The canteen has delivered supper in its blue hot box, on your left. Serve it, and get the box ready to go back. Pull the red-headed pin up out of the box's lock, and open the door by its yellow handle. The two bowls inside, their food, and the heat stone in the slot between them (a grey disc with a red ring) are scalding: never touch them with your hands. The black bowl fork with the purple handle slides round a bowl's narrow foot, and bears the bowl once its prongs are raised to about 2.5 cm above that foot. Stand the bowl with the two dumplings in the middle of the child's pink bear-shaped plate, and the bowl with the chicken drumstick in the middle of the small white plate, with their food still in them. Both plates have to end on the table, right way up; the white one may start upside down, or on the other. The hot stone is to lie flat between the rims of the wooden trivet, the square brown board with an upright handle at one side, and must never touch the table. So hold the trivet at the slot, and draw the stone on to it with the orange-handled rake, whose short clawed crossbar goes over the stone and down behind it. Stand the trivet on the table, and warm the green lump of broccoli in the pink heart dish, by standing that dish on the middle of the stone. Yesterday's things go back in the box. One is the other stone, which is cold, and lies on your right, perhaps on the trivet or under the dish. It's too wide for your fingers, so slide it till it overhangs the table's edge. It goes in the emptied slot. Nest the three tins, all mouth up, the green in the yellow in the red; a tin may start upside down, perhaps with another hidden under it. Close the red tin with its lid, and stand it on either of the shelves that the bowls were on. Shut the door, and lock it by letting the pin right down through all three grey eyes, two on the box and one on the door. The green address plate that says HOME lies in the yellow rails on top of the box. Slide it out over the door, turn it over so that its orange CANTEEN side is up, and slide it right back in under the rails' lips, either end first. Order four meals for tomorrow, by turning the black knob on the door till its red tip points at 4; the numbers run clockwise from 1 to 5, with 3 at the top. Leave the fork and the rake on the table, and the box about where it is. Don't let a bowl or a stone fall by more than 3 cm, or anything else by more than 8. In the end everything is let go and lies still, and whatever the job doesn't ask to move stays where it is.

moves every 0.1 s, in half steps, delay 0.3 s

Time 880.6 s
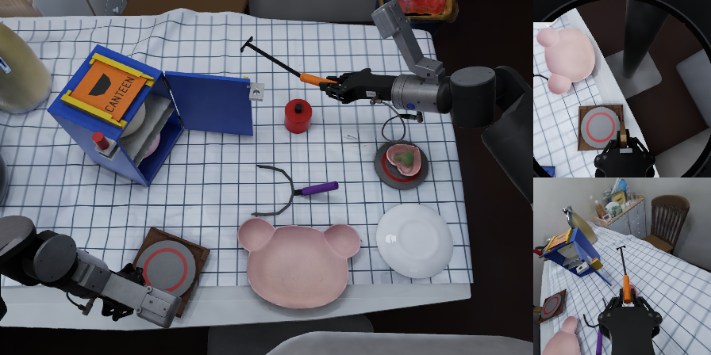C568 R530677368427553543563531571017e614637269 L449698271525596491465500406012e396598214

R529568533499508499490
R523548523
R513526518500502500490
R509520513
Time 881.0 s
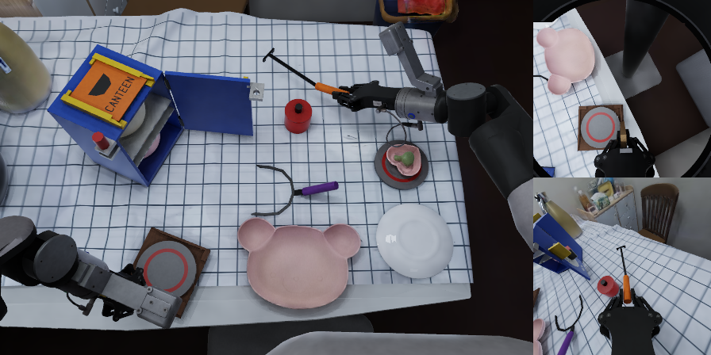C568 R539697377430555546568530567017e607640272 L450698270525596491465500406012e396598214

R502508506
hold
R497498503
R497498503
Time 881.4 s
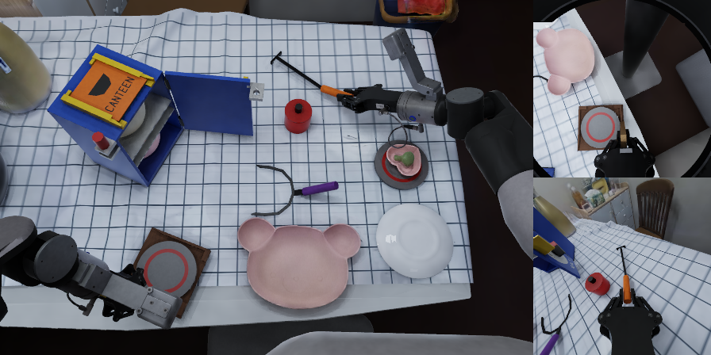C568 R542703380431555547569530566017e603640274 L450698270525596491465500406012e396598214

hold
hold
hold
hold
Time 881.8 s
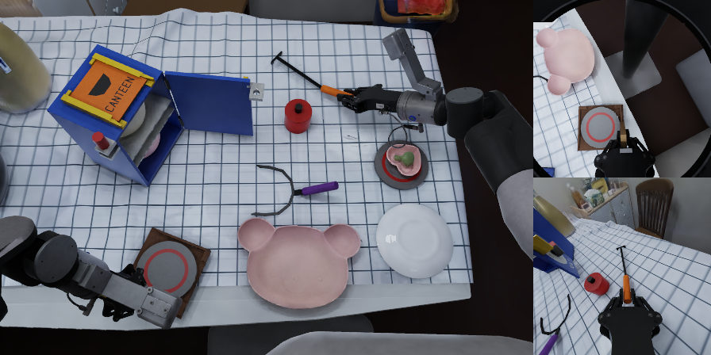C568 R542704380431555547569530566017e602639275 L450698270525596491465500406012e396598214

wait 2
R500512497497502500490 L501512501
R499526496 L503524500
R499528496 L499524499
R499526496 L497518497
R500514497 L497510500
R500506500 L497504500
hold
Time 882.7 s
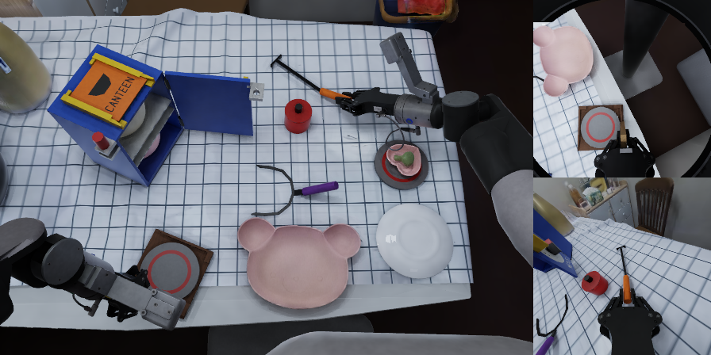C568 R542707380431556547569530565017e600640275 L450701270525596491464501407012e395597218

hold
hold
hold
hold
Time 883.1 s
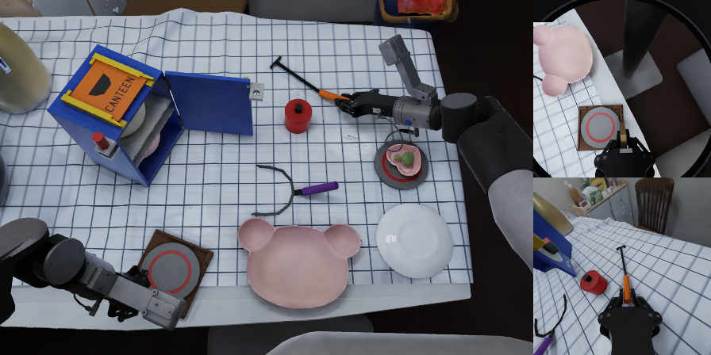C568 R542708380431556547569531565017e599640276 L450702270525596491464500407012e395596218

hold
R501502499497500500516 L497502500500498500518
R501502499497500500516 L497502500500498500518
R501500499500500500512 L497502500500498500514
R497496500
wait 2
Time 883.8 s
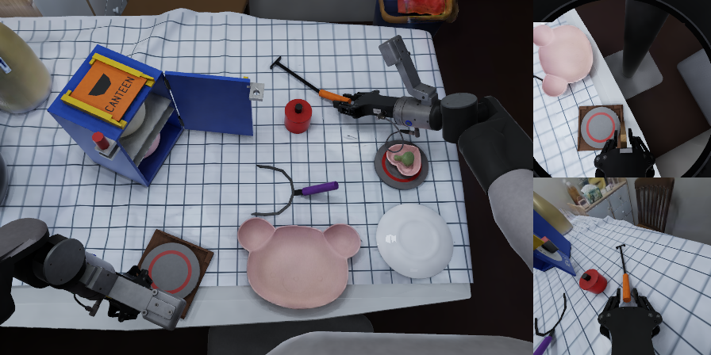C568 R542709380432557546569531565030e599640276 L451702270525596491464501407026e395596218

hold
hold
hold
hold
hold
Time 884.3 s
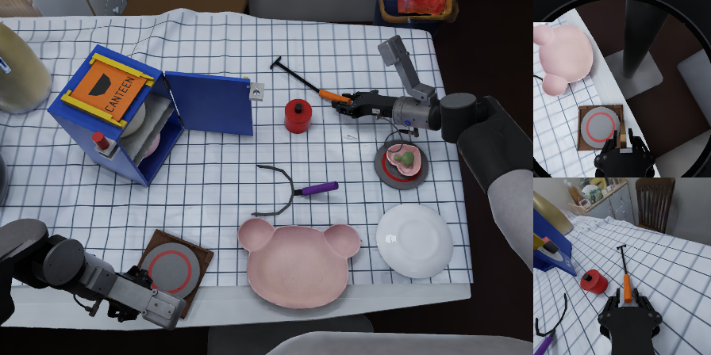C568 R541708379431556546569531565031e600640275 L450702270526596491465501406027e395597218

R516480491 L494472502
R531462481 L488444505
R537464478 L491432514
R530472479500498497500 L491436514
R523484474505490490500 L493454519505494493500
R521490473508484485500 L494468527505488488500
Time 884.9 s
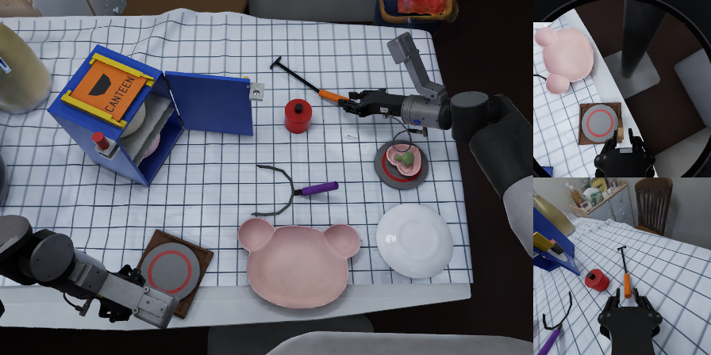C568 R545703377431556546569531565031e606640272 L448696270525596490465499406027e396598212

R529494458511476477496 L485466537504478480500
R537490448516468470500 L481458551505470472500
R543486443518464466493 L475452565508464466505
R545484442518464466495 L470450572508460464505
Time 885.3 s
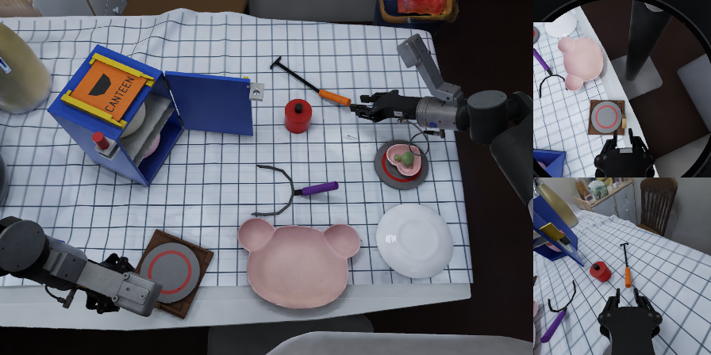C568 R550700372432560543566523572031e614638268 L447687274532594493471503404027e397601206

R545482439518464466493 L469448576509458462505e500496494
R545486439519462464495 L469448576508458464500e500490500
R545490439519462464493e543468467 L467452572505460463500
R545492439518462466495e539470465 L469452573505460463500
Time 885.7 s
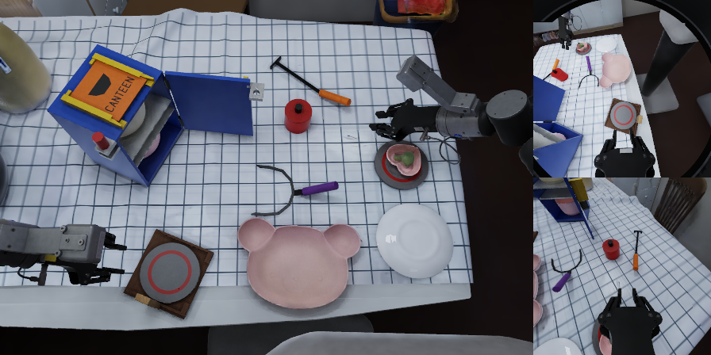C568 R559698360439571535548498588023e625631263 L443677287556582509500511401030e398604202

R543500437518464466500 L467450577506460465500
R546508438518464466500 L468450579508460464500
R539512441515466468500 L470454575506462465500
R537516448513470470500 L472458568505466469500
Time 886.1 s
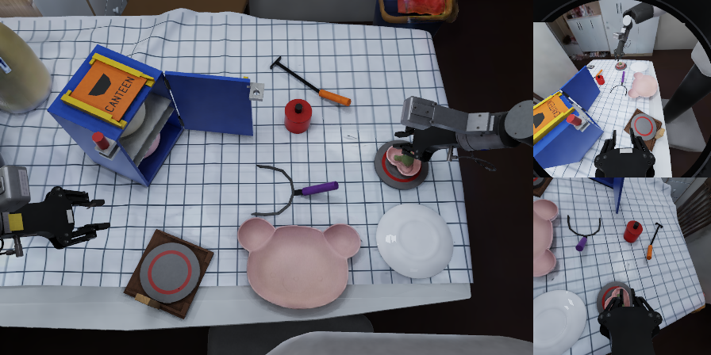C568 R568696347450581530518476595016e634624257 L437666302571563532533511406032e398603203

R525514462511478479500 L480466553504476478500
R517512471506486486500 L486476539502484485500
R514512480503490489500 L493484525503490489500
R508508485502492493500 L496488517502494493500
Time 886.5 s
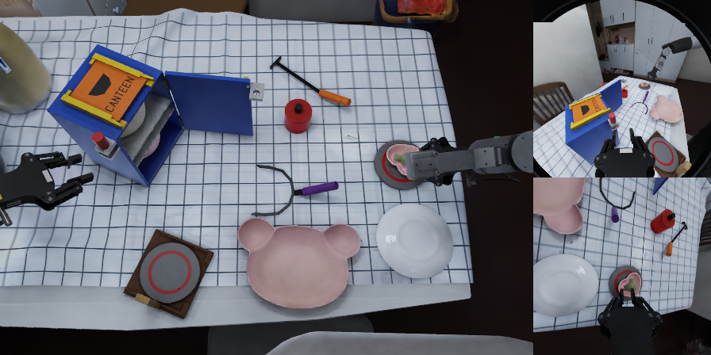C568 R576699337462588530489464593016e640618251 L432656317572543554559503419032e398603205

R505504493 L499494508
R503502497 L501496504
R501502499
L500496503
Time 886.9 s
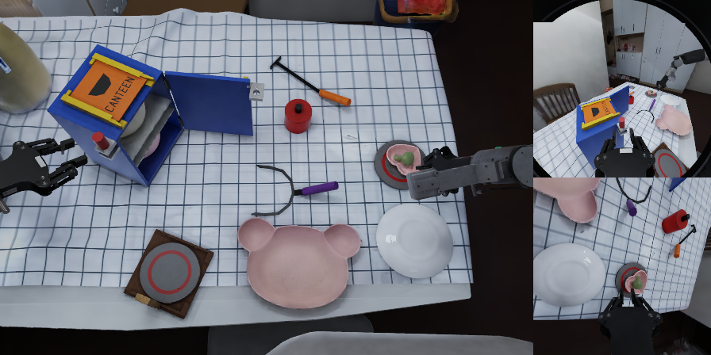C568 R578701333466589530480462590016e641616249 L430653322571537560565500424032e397603207

L500496503
hold
hold
hold
hold
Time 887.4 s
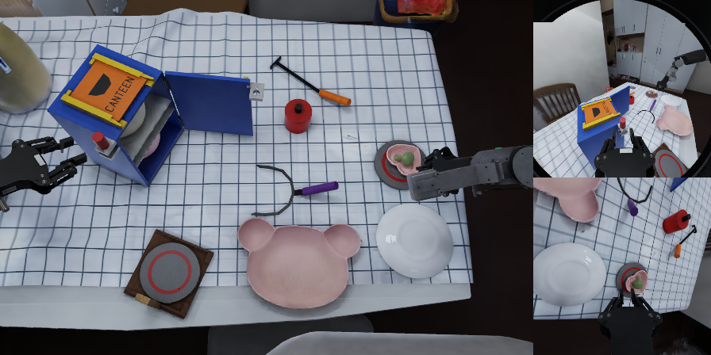C568 R578701333466589530480462590016e641617249 L430653322571537560565500424032e397603207

hold
R494518505
R489534512500496500500
R485538510
R488532511500496500500
R488524508
R491518505
R494510502500498500494
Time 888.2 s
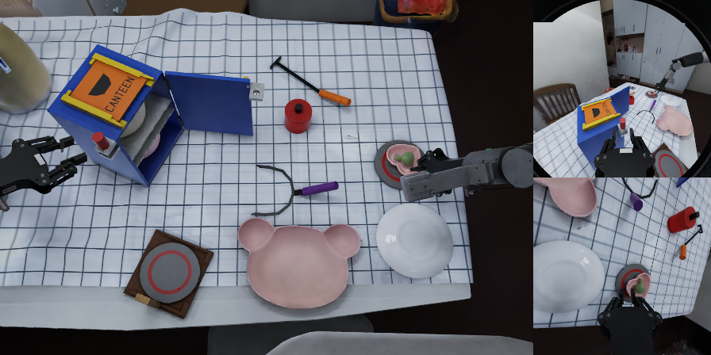C568 R577707335466589529478462590016e639619251 L430653322571537560565500424032e397603207

R499504501500498500494
R499500501500500503493
R499500501501500501494
R499500501500500500495
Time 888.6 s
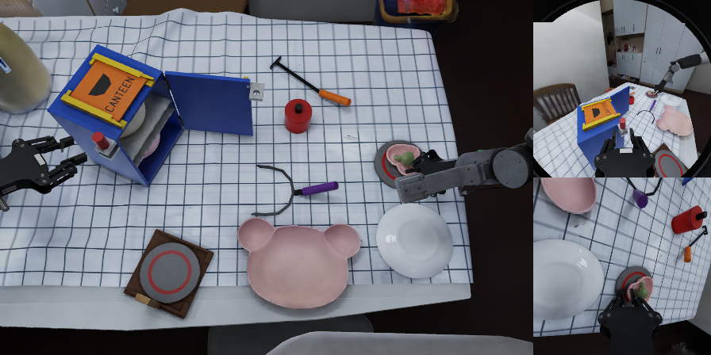C568 R576710336466589529476462590012e638621253 L430653322571537560565500424032e397603207

hold
hold
hold
R499498501500500500504
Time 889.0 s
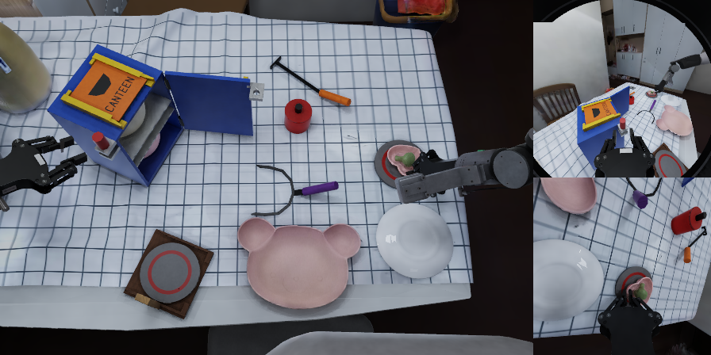C568 R575710336465589529476462589004e638621253 L430653322571537560565500424032e397603207

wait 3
R499472501
R499446501
R498442504
R496452501
R475462490500496500500
R457466482501492501500
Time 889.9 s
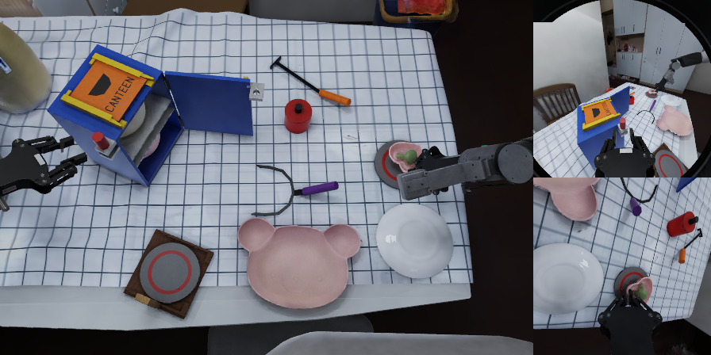C568 R575704335465590528476463590004e639619253 L430653322571537560565500424032e397603207

R434464471501488501500
R419462463501486501500
R408464459501484501500
R408470456501482501500
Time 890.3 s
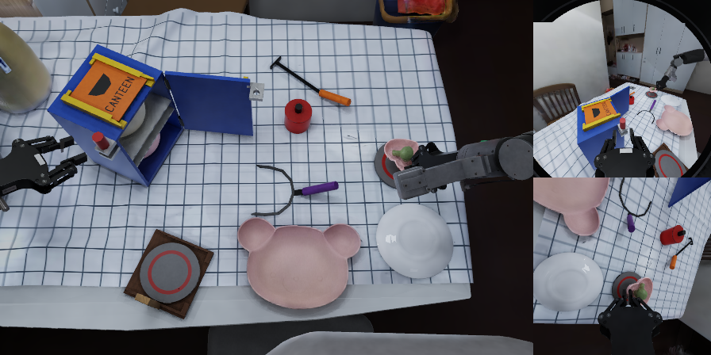C568 R569697332464590527473463589004e639618253 L430653322571537560565500424032e397603207

R405476456501482501500e475530523
R405482456501484501500e469536528
R398490451500484503500
R401494452500482500500
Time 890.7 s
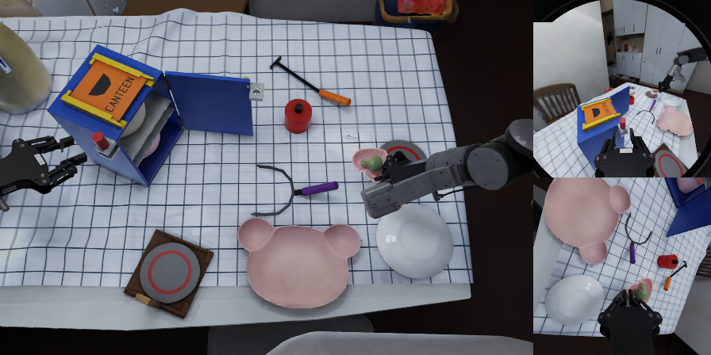C568 R552691324462590523464463586004e637620256 L430653322571537560565500424032e397603207

R401498452501482501500
R402500453500482503500
R404506452499482501500
R404508455501482501500
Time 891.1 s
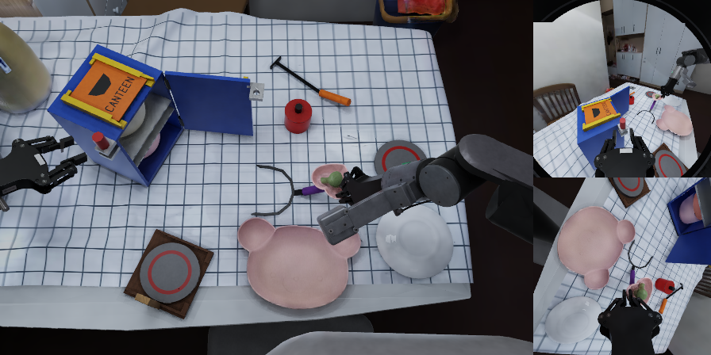C568 R533689315460590519455463581004e629626263 L430653322571537560565500424032e397603207

R405512453501484501500
R407516452500484500500
R407518452500484500500
R406518455499484501500
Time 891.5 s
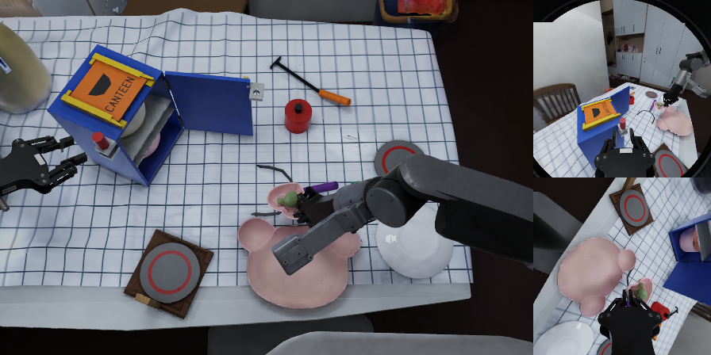C568 R514691306457589514446462575004e618632270 L430653322571537560565500424032e397603207

R406520455499482501500
R408520456500484500500
R408520453500484500500
R408520453500484500500
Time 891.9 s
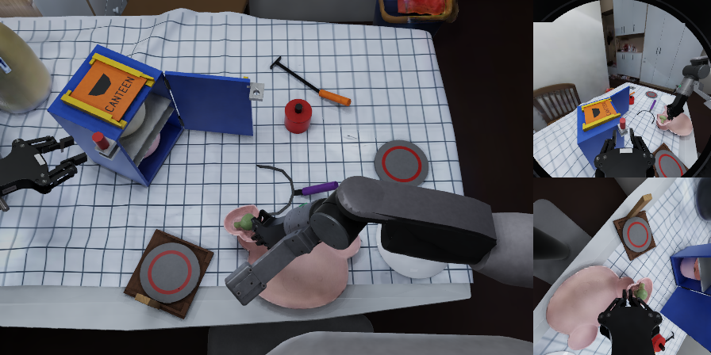C568 R498694297456589510439462570004e605636276 L430653322571537560565500424032e397603207

R411518456500484500500
R412518458501484501500
R430514466501488501500
R448510471500492500500
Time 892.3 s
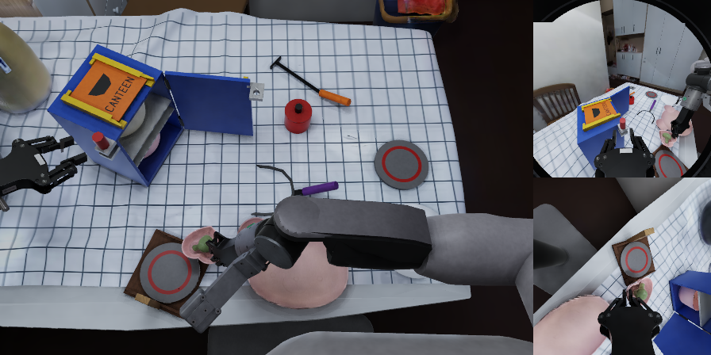C568 R477699287456590504430463561004e587640279 L430653322571537560565500424032e397603207

R466506482
R475504487499496501500
R489504494e490492506
R496502498e495492507
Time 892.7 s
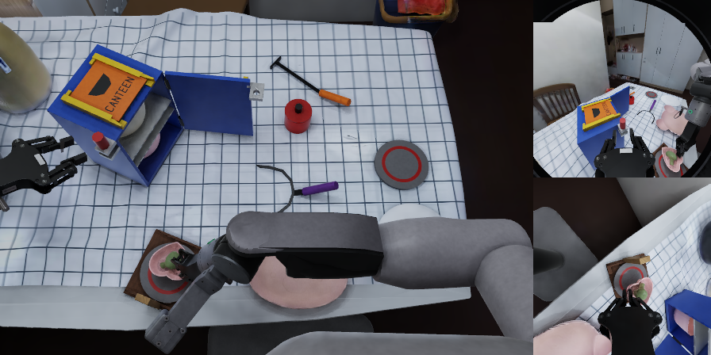C568 R464701281455589501426462556004e575641279 L430653322571537560565500424032e397603207

R500500503
hold
hold
hold
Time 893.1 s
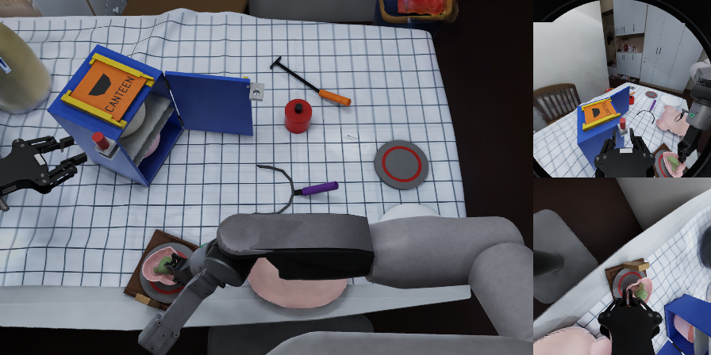C568 R462702280455589500425463555004e572640280 L430653322571537560565500424032e397603207

R501516501
R504532502
R506536500
R506528500
R503516500
R501508499
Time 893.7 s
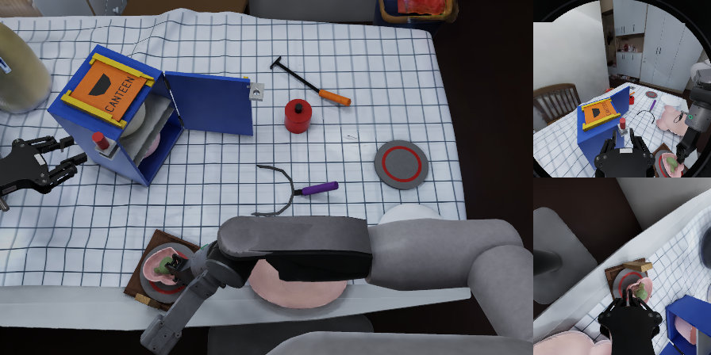C568 R462705280454589500426462555004e572641279 L430653322571537560565500424032e397603207

hold
hold
hold
hold
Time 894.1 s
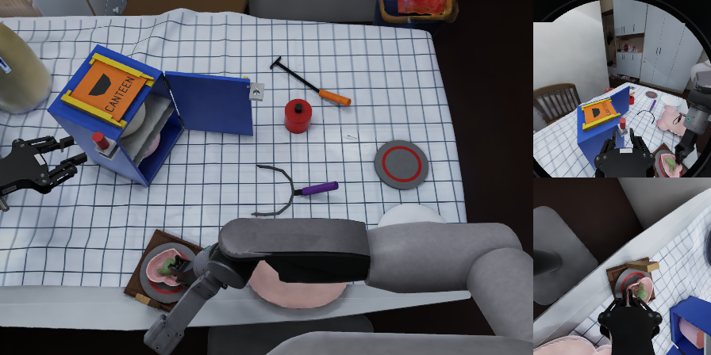C568 R463708280455589500426462555004e573642278 L430653322571537560565500424032e397603207

hold
R501500501500500500514
R501500501500500500506
hold
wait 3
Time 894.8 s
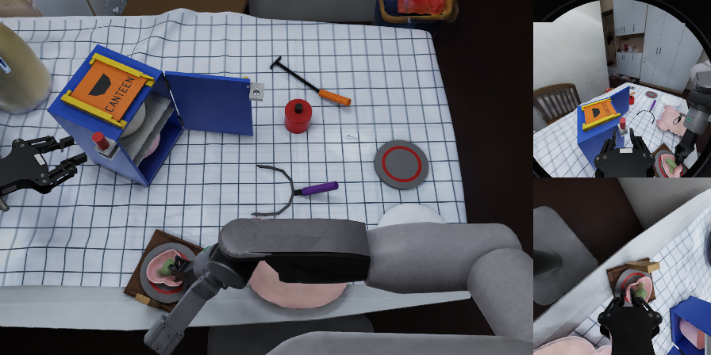C568 R463708280455589500425462555011e573642278 L430653322571537560565500424032e397603207

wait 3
R510474499
R521450500
R521444503
R521452505
R523460517504490504500
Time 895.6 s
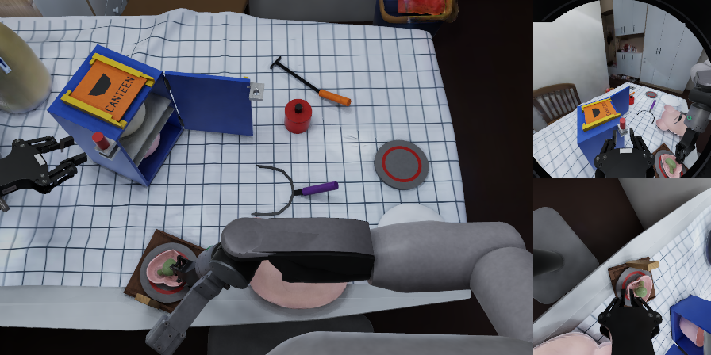C568 R464705280455589500425463555010e574641279 L430653322571537560565500424032e397603207

R528466529508484509500
R548462551513476512500
R561452563519466515500
R577452584528464513511
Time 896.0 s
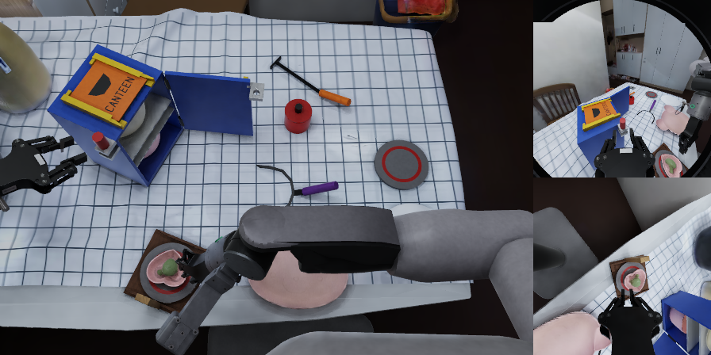C568 R468697281453589499424461552010e579638281 L430653322571537560565500424032e397603207

R585456587532462512511
R588464587534460508513
R591474588535460504507
R593486586537462497509
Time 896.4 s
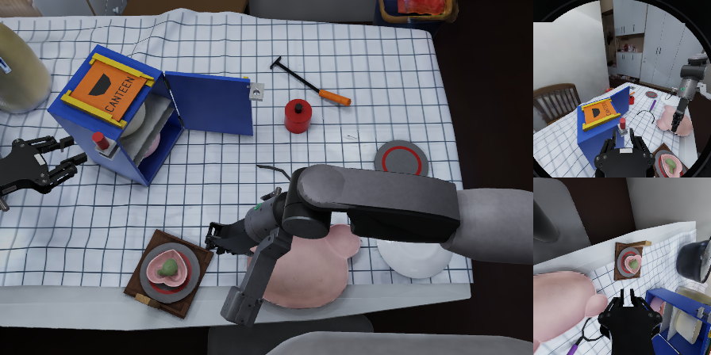C568 R481687294444583498419446522016e597630283 L430653322571537560565500424032e397603207

R597496585536464492507
R596504581533462489509
R597512582534462484506
R596520578531462481509e517488493
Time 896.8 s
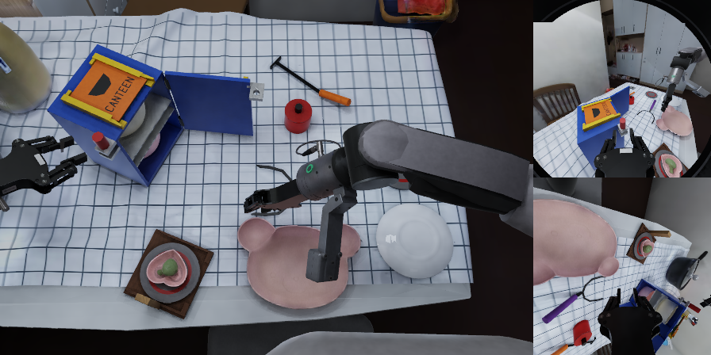C568 R497683308442582501419443486027e611621282 L430653322571537560565500424032e397603207

R596526575528464478506e510490496
R596536569523464474505
R597540567520462471500
R595544565516462470500
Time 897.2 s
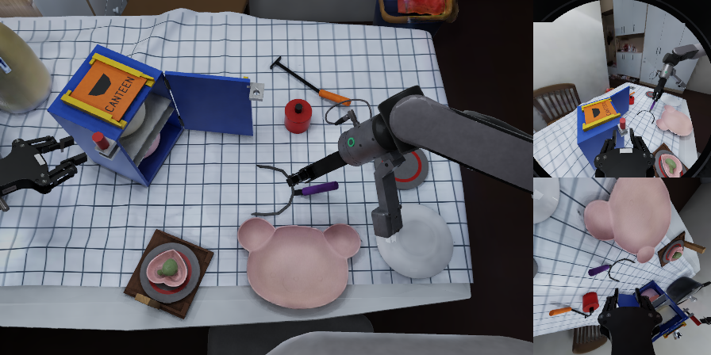C568 R519686326452588506426463444040e616615281 L430653322571537560565500424032e397603207

R593546562512460468500e465432536
R587544559509464468500e452434540
R584538559508466466500
R560530543502474475500
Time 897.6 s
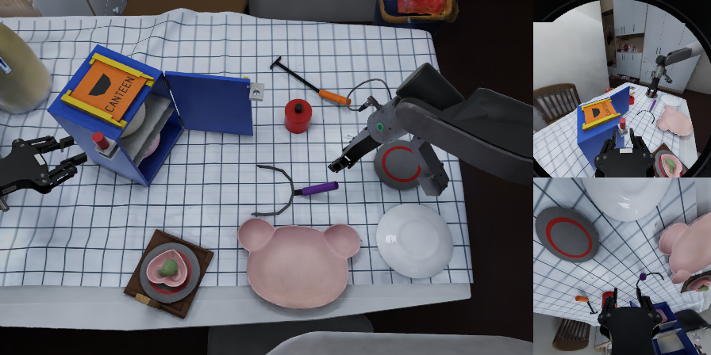C568 R539696338468595506441485421043e615610283 L430653322571537560565500424032e397603207

R541522531500482482500
R526514520501488489500
R516510512502492493500
R507504507
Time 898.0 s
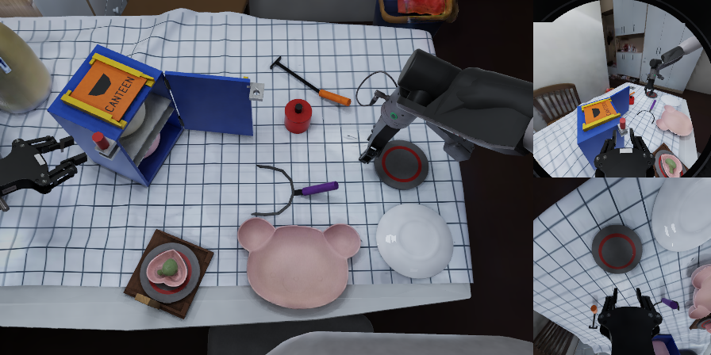C568 R554704347486599503458497409043e606601290 L430653322571537560565500424032e397603207

hold
hold
hold
hold
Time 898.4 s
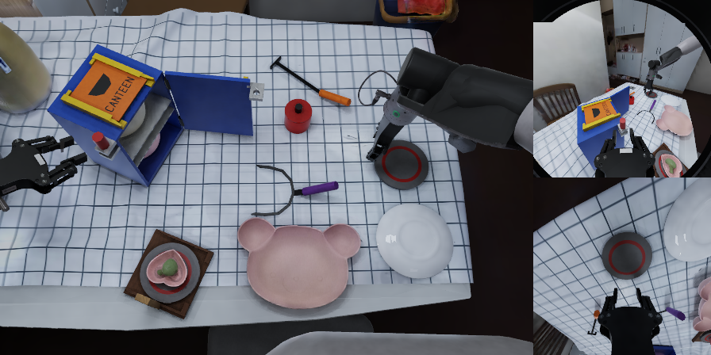C568 R557706350491599503463499407043e603601291 L430653322571537560565500424032e397603207

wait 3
R500520503500502500500
R498538504500504500500
R499546499
R496542496
R513524491
R529510482
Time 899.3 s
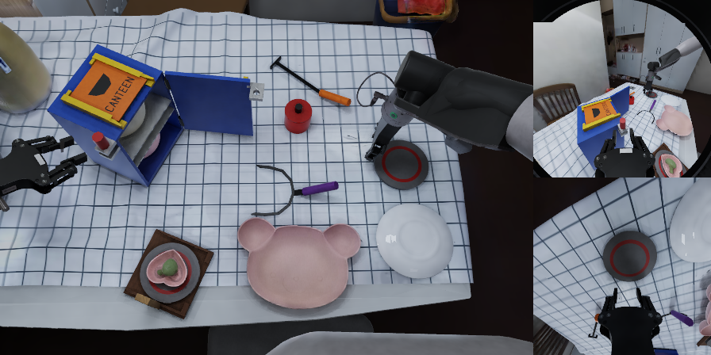C568 R557710351491599504462500408043e601603291 L430653322571537560565500424032e397603207

R541504483
R542500484
R541500483
R541500483
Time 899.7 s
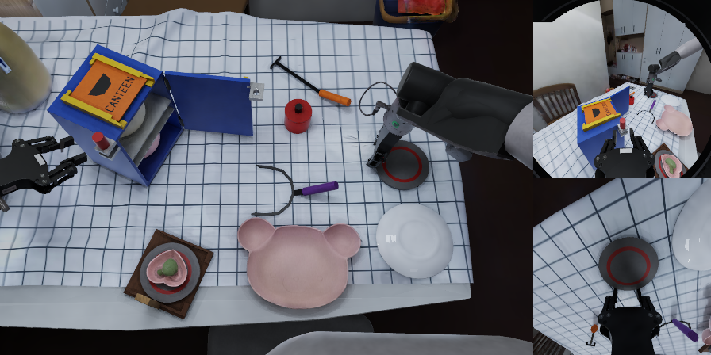C568 R560714349491599504462500408043e603605290 L430653322571537560565500424032e397603207

R539500484
R541500485
R541500483
R541500483
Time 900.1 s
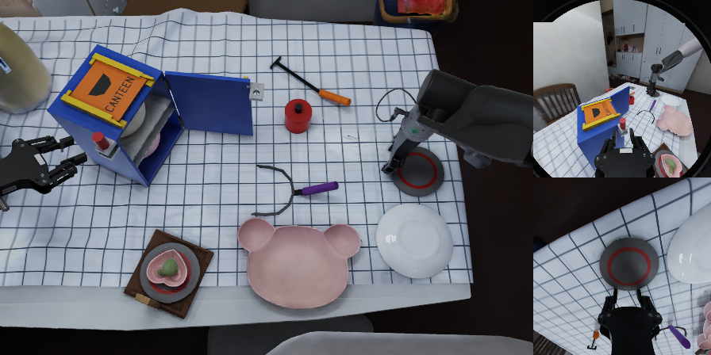C568 R568714346490599504462500408043e609604288 L430653322571537560565500424032e397603207

R539500484
R538500485
R529500488
R520500490
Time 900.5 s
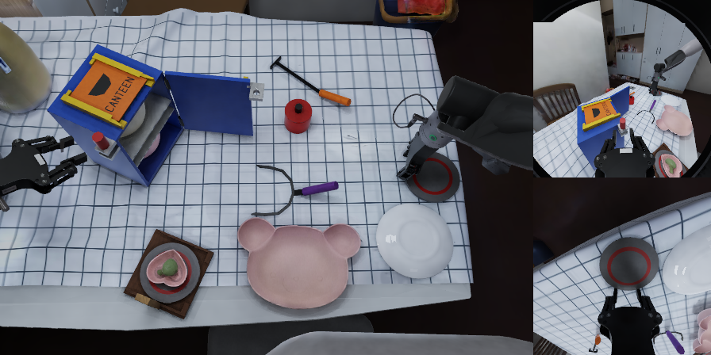C568 R576714342491599504462500408043e615602285 L430653322571537560565500424032e397603207

R510500494
R504500496
Re496492504
Re496494504
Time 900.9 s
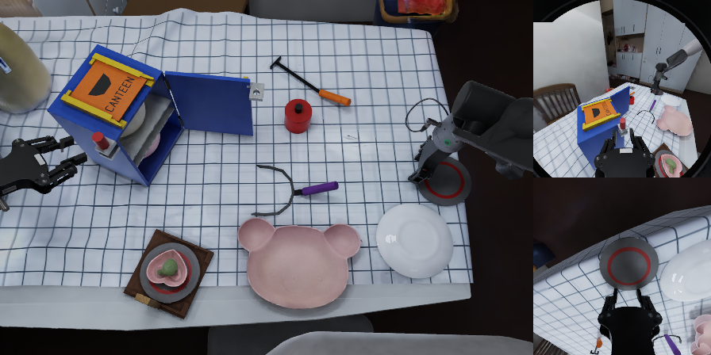C568 R581714341491599504461500408043e619601282 L430653322571537560565500424032e397603207

hold
hold
hold
R497476500
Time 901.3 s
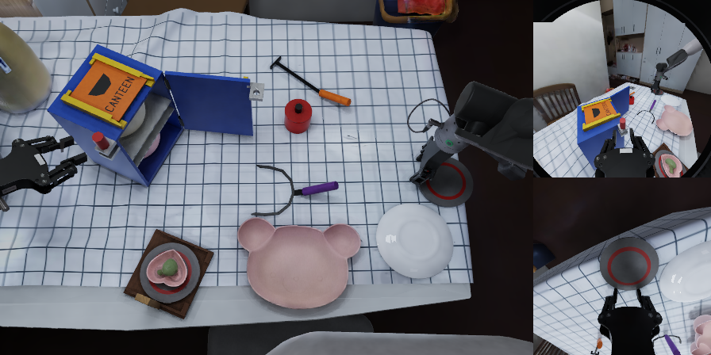C568 R581714340491599504461500408043e619600283 L430653322571537560565500424032e397603207

R496450501
R498446504500502503500
R501456504
R514474498495506512500
R524486494493510522500
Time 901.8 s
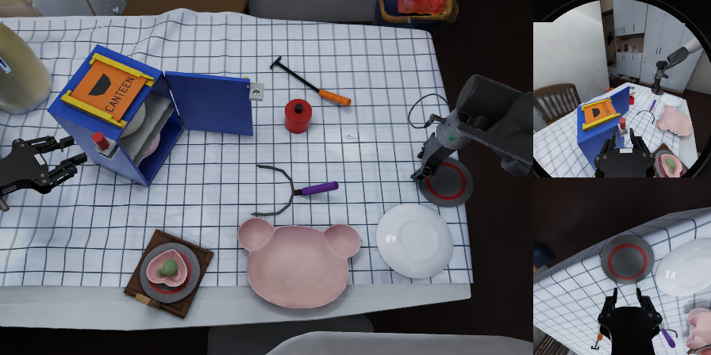C568 R580708340491599503461499408043e620597282 L430653322571537560565500424032e397603207

R549492494493522528500
R553494490491530535500
R557496489491538538500
R556496488492542536500
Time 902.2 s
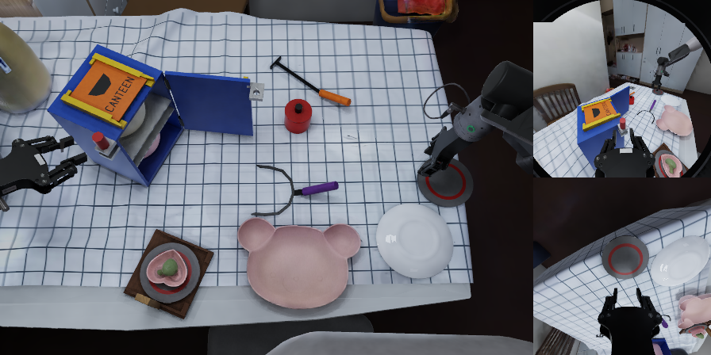C568 R583702340479598500458491410043e624595278 L430653322571537560565500424032e397603207

R553498488493546531500
R550498487491548529500
R548500487491548526495
R548502487492550524495
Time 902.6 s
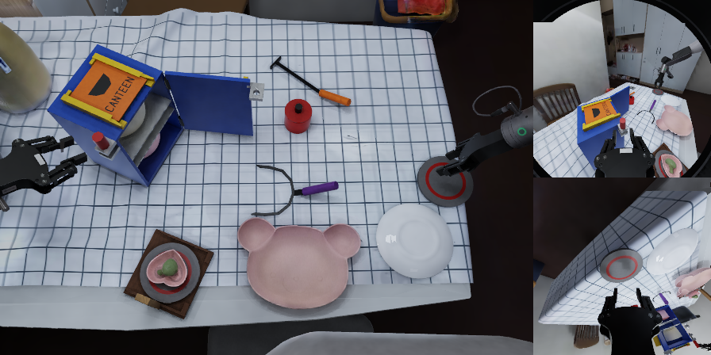C568 R592700338454588504440472425043e633599269 L430653322571537560565500424032e397603207

R542502487490550522500
R538502485490550519500
R535502485489550518500
R534500484488550519500
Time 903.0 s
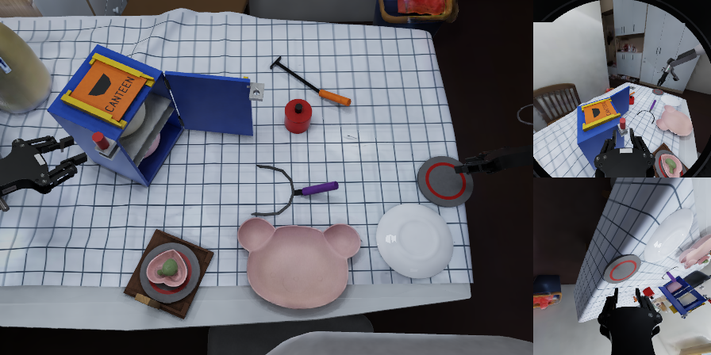C568 R600699337441578519425455451039e640601259 L430653322571537560565500424032e397603207

R531502486486550518500
R529504485485550513500
R526504485482550513500
R524502484482548516500
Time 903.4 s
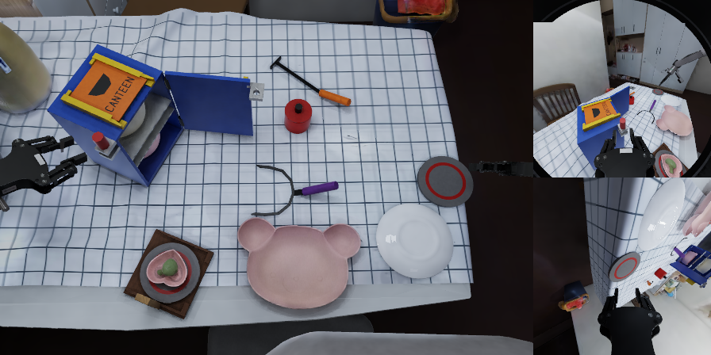C568 R606698335440572534420443481039e644602250 L430653322571537560565500424032e397603207

R524502484482548513495
R523504487481548512495
R519502488478546514500
R519502488477546513500
